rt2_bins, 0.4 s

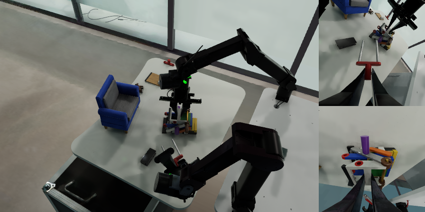R 362 31 89, -7 16 -98, -93 -38 0, 14. L 262 254 94, 43 -71 -56, -55 -70 45, 15. Camera 58 757 1024, 32 -58 -75, -88 -48 0

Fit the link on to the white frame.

0 128 128 128 128 128 128 255 143 112 119 113 132 96 255
